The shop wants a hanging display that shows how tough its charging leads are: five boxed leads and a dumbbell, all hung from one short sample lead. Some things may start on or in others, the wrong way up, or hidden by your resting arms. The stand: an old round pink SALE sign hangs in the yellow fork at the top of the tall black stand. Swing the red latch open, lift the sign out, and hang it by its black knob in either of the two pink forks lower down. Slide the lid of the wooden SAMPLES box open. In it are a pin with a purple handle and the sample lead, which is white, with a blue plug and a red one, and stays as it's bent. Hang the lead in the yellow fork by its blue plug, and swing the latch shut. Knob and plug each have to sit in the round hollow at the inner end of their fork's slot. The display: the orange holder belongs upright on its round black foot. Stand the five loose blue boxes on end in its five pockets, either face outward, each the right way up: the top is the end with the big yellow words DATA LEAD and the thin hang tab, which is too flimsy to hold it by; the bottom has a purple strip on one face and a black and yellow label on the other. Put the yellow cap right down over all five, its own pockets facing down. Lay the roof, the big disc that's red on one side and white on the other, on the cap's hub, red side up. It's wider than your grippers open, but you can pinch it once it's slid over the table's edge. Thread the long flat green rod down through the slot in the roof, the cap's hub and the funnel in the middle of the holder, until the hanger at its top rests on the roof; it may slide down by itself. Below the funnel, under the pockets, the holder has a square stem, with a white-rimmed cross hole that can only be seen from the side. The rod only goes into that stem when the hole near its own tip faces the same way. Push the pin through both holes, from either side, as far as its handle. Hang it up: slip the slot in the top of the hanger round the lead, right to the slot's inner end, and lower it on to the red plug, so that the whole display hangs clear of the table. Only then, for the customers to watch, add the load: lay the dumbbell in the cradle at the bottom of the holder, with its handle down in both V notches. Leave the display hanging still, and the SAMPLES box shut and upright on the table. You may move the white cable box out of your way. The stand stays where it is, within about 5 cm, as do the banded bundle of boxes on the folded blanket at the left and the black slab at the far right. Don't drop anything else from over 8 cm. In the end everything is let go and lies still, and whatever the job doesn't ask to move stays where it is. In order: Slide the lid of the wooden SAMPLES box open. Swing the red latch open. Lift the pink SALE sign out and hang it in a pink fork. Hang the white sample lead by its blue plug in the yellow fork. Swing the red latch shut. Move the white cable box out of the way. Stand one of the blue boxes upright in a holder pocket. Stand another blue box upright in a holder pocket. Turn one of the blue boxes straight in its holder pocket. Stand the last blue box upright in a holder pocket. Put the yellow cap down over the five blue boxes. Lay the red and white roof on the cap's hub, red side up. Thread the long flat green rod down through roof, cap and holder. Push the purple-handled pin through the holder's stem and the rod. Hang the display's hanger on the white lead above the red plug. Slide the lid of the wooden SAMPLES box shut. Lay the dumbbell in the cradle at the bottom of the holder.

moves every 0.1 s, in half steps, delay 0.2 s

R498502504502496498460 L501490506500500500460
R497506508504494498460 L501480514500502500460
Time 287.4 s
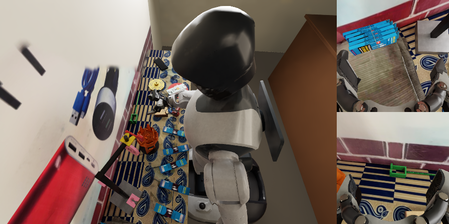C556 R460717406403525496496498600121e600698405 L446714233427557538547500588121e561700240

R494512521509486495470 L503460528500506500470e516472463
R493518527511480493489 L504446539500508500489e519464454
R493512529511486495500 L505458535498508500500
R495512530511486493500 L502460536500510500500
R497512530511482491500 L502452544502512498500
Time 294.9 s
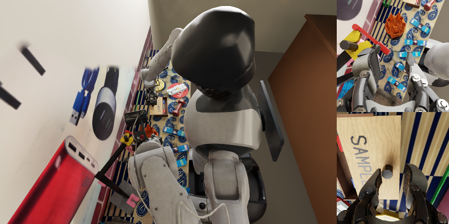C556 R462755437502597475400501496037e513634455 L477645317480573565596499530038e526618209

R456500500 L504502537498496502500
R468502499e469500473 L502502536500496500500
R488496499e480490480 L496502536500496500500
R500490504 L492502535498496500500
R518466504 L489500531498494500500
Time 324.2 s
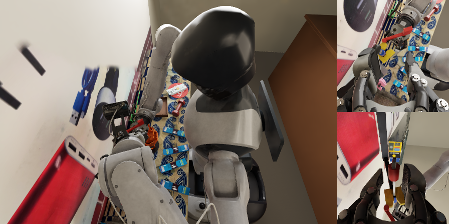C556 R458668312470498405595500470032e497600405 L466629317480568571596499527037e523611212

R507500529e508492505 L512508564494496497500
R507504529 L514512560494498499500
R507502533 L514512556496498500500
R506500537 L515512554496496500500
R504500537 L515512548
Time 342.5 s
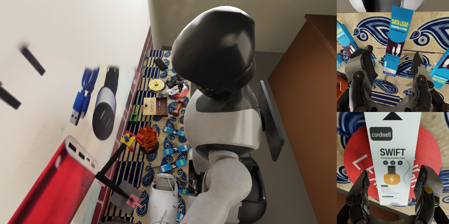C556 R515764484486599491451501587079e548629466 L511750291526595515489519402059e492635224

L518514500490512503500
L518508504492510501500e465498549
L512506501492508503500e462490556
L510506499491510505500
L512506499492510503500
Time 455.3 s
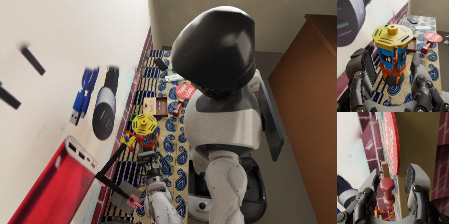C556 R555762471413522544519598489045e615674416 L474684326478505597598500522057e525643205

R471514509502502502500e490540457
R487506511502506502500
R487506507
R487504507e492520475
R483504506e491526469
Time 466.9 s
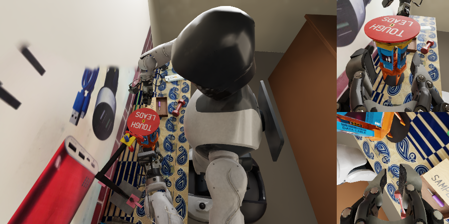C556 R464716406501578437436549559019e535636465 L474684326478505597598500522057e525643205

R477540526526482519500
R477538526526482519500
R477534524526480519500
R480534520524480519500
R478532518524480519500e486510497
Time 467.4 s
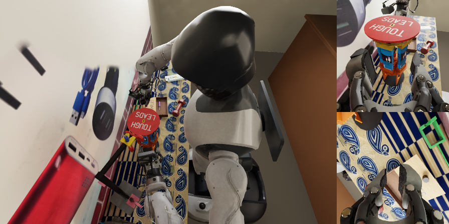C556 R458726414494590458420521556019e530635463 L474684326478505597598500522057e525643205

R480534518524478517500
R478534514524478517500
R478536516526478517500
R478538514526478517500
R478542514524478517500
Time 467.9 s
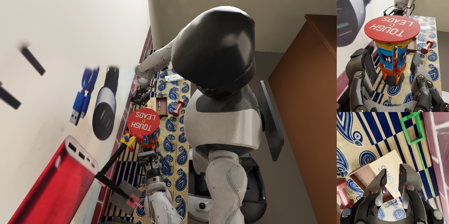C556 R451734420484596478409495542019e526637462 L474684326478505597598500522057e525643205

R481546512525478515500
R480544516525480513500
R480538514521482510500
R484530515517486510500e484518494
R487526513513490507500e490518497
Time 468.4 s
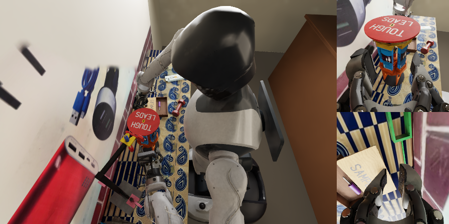C556 R445743425473596495406475521019e520638459 L474684326478505597598500522057e525643205

R489520509510494505500
R489516507508494505500
R491512505506494505500
R493512507506494505500
R497510506504496502500
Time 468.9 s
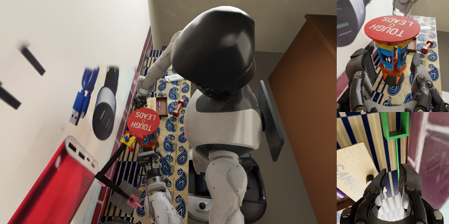C556 R442748428467595502406467512019e517640458 L474684326478505597598500522057e525643205

R498510504504496502500
R493510505506496503500
R495510506
R498506502
hold
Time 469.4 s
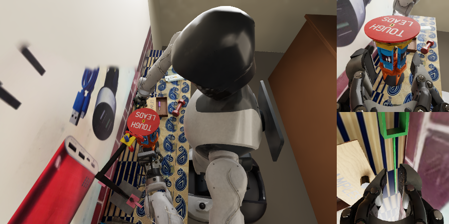C556 R440750429465594505407465508019e516641458 L474684326478505597598500522057e525643205

hold
hold
R498506500
R496512500
R490526501
R486538501
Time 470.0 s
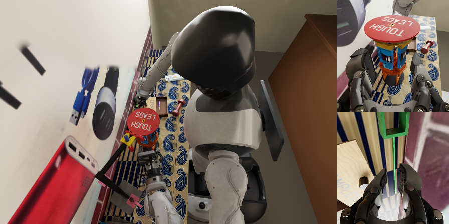C556 R440751429465594505407465508019e515642457 L474684326478505597598500522057e525643205

R490526501
R490522499
R486522499
R488526499502498500500
R492520499
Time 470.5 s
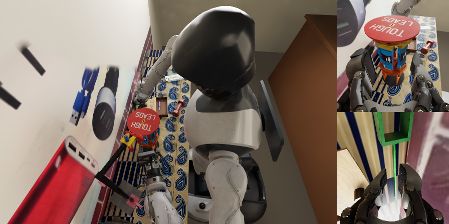C556 R437758430465594505407465508019e511645454 L474684326478505597598500522057e525643205

R492516497
R492512499
R492512497
R492512499
R494510497
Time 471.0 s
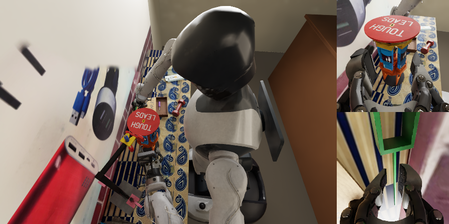C556 R435762430465594505407465507019e508647452 L474684326478505597598500522057e525643205

R494508497e500512500
R496504498e504510502
hold
hold
hold
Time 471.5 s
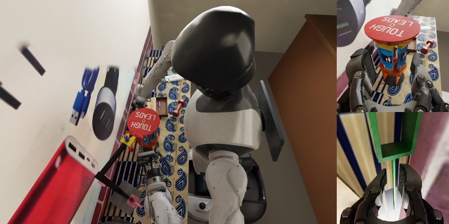C556 R435764430465594505407465507019e507649451 L474684326478505597598500522057e525643205

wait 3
R500500500500500500481
R500500500500500500481
R500500500500500500490
hold
hold
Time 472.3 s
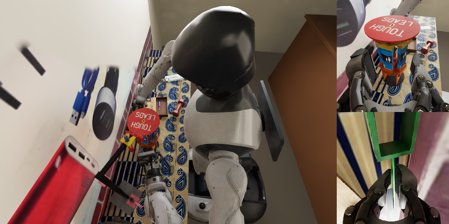C556 R434764430465594505407465507005e508649451 L474684326478505597598500522057e525643205

hold
R500498500
R500496500
R504488498
R506478499
R510468497
R514462497
R516462498
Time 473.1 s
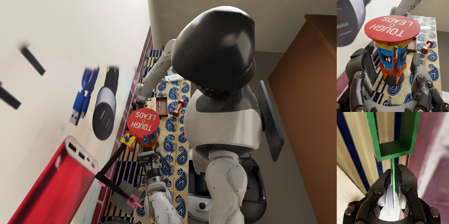C556 R436761430465594505407465507005e510647453 L474684326478505597598500522057e525643205

R516462498
R510472499
R506482497
R504492498
R502498498
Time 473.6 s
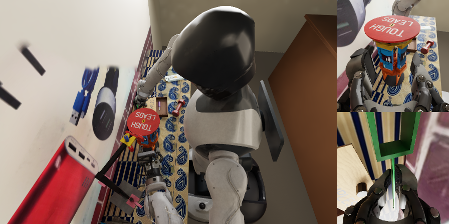C556 R439753430465593505407465507005e514644456 L474684326478505597598500522057e525643205

hold
hold
R504492498498498502496 L507502491500504500509
R506484497496498504496 L514502481502506502509
R515464493489494505496 L518494460501508506506
R519448490485492507496 L526486444501510508500
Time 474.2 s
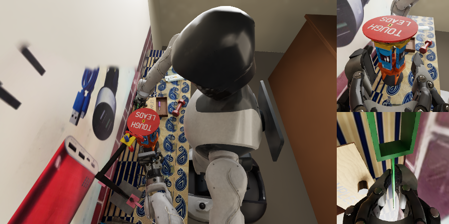C556 R440752429464593504407464507005e518643458 L476684324481504598598501519064e529642205

R520430486485494511496 L513460429498508516500
R518422480483494512496 L504438422494506521500
R515418469481494512496 L489414429491500527500
R511418469483496512496 L482402438491498529500
R511416467481496512496e575520518 L479392454493498529500
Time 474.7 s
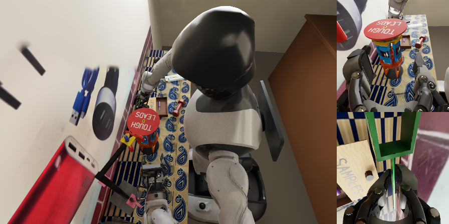C556 R445737425458590489409459505005e533642464 L480673308488505599598514511065e544637203

R515416469479496510496e575526514 L474390463493496529500e541482508
R520416480475496508496 L474386481491494527500e523480506
R524418484473496505496 L474388495489494525500
R519414492473498507496 L478392520486496521500
R517412490473496509496 L476394536484496518500
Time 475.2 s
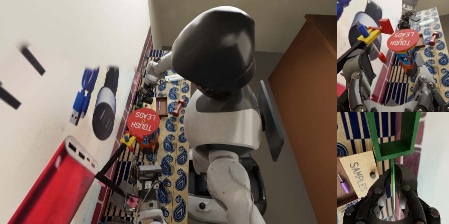C556 R451717418455584470411455509005e550646467 L474646300483509598592536513065e553634204

R514414483475496511496 L480402556482496514500
R510416477477494512496 L481410568479494508500e410498493
R509430469479492508496 L491434573479496504500e394504499
R507442469483494506496 L497454572482498502500
R507450467485494505496 L497466570482498500500
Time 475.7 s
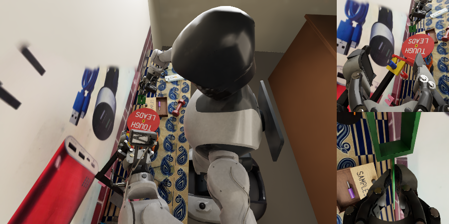C556 R455698413452572451413452514005e561651467 L467625314475524594589544512065e538634204

R508452463486492503496 L501478572480498500500
R508454461486492501496 L502492577480498500500
R508456457486492501496 L506498579480498500500e367500563
R504458456486492499496 L502512575478500500500e380496568
R505462454484494498496 L503522573478502502500
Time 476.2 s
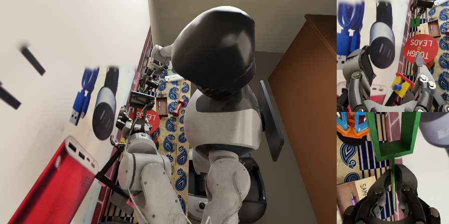C556 R457687404455565439413454516005e561651467 L466622331471542586589545508065e509635212

R503462454486494499496 L497530568478500502500
R501476472492496499496 L502520542486502501500
R499474472492496499496 L496524540486502499500
R500466462490496499496 L485534549480500498500
R498460456490496499496 L488542561476502498500
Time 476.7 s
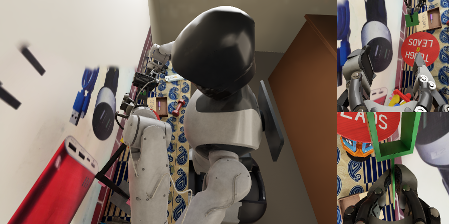C556 R458680395459558430411458517005e558649467 L465628345471555578589546501065e489631228

R499456454492494501496 L492538563477496492500
R498456458494494501496 L498534560479492488500
R499468470 L502522544485496490500
R500480482 L508514535491490487500
R499486488 L513508531493484485500e496454538
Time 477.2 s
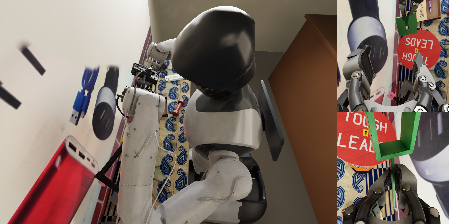C556 R458671385462554425410460517005e554646468 L463637359473570566592539496065e479625244

R499486488 L517508532493486485500e503446534
R499490492 L506502517495492493500
R501494494 L505504515495492493500
R500496496 L507504515497490492500
R500496498 L511504515497492494500e509468515
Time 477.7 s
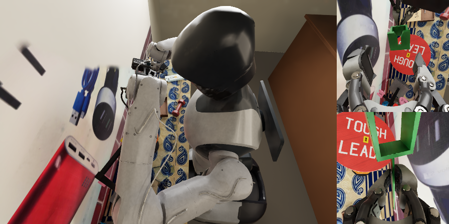C556 R458669384462554425410460517005e552645468 L465638364474576560596529505065e478617252

R500496498 L509504513497494494500e511464509
R500496498 L503502510496494496500
R500496498 L501502508498496496500
R500496498 L503502508498496496500
L505502509498494496500e509474509
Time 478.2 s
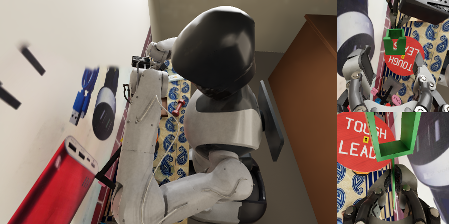C556 R458669384462554425410460517005e552645468 L467639368475578557597524510065e479611255

L505502507498496496500e512472505
hold
hold
hold
hold
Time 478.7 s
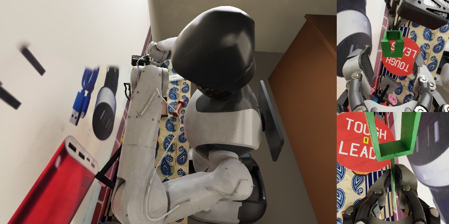C556 R458669383462554425410460517005e552645468 L468639369475579556597521512065e480608257

L498504504
L497508506
L493518509502502500500
L489528513
L493522507
L497518508500502500500e500498500
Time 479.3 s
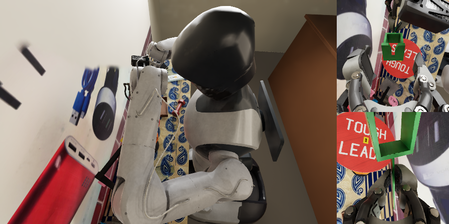C556 R458669383462554425410460517005e552645468 L466642371476579557597521512065e480609257

L495516510e500500500
L493520507
L497514506
L497512506
L495510508
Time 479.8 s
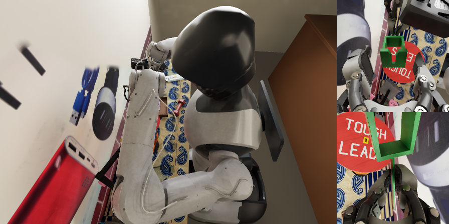C556 R458669383462554425410460517005e552645468 L465646373476579557597521511065e479610258

L495512508
L497510506
L498508504
L498506504
L498504502
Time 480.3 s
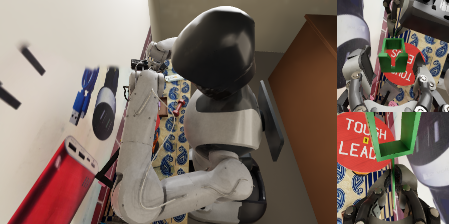C556 R458669383462554425410460517005e552645468 L465648374476579557597521511065e478611260

hold
hold
hold
L500502500502502500460
L500502500502502500460
L500502498500500500460
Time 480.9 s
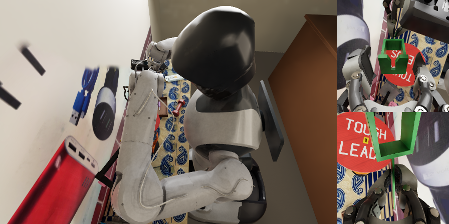C556 R458669383462554425410460517005e552645468 L464648375476578558597521511054e478611260

L500500498498500500460
L500500498500500500460
L500500498500500500460
hold
hold
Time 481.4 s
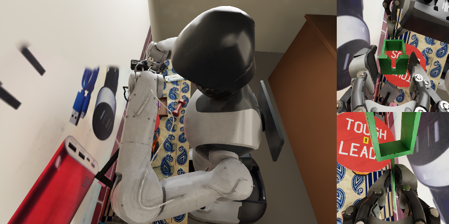C556 R458669383462554425410460517005e552645468 L464648374476578558597521511048e478611260

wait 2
R500500500500498500540
R500500500500498500540
R501500506500500500540
R503498510500500500535
R510486525500500500521
R516476538500500500511
R517468546
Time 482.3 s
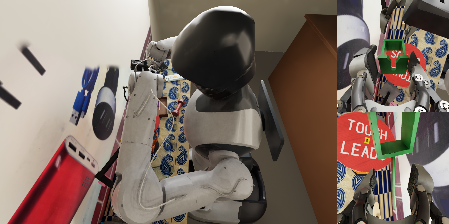C556 R459668385463553424410460515064e554646467 L464648374476578558597521511048e478611259

R519466548
R514470538 L500500500495518514490
R509476527502504500500 L500500500489534525490
R507482513 L498500500482556542490
R505486507 L498498502476576556490
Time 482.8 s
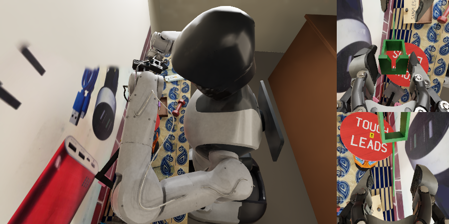C556 R464660394463554424410460516066e559649467 L465648374477578558595530497048e478611259

R506490503 L496498502476580562490
R508492503 L498498502476580560490e489518505
R508490501 L500500500474580560490e485530509
R506490503 L502498504476582558490
R506488501502500500500 L502498504476582558490
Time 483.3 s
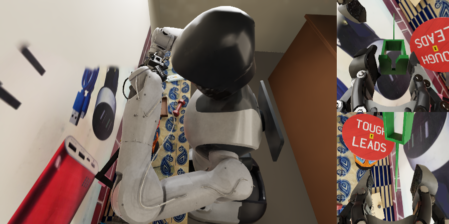C556 R465656394462554425410460517066e560649467 L464649374476579556540561432048e479610260

R506488499 L498502496471584565490
R509480493504500498500 L493504487466594575490e551420493
R509474487 L498510484459606584490e557418496
R508466481504502500500 L496514478452616592490e561418498
R508466481 L495518469449614591490e556428502
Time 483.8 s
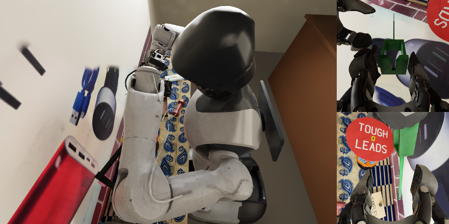C556 R467651393462555426410460517066e559648467 L466646378476574562472556422048e484602259

R508474485 L492522463452590576490e542448502
R503482486504500500500 L488520465457576568490e532462503
R504486484 L490508483475556550490
R504488484 L496500498484546537490
R503494490504500500500 L498502498490528523490
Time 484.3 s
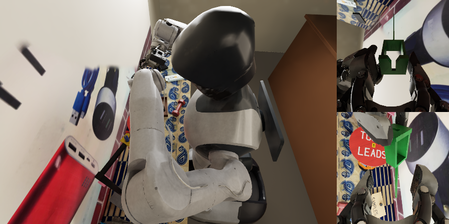C556 R468645389461556427410460518066e556646467 L465648374475578558409502459048e491592259

R499500490 L498500500489530525490
R497502488 L500500500487544533490
R497504488 L498502498484550537490
R499504492 L496502498487534527490
R497508492 L496498500489530525490
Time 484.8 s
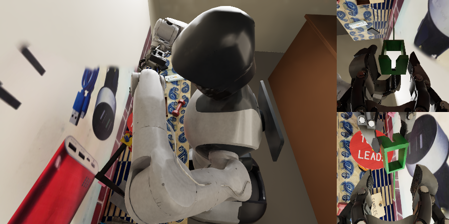C556 R468644386460557428410459518066e554644468 L465649374476578558404473497048e493590260

R497510494 L498498502489536529490
R498510496 L498498502494522518490
R500508498 L498500500498506504490
R500506500
R500506500
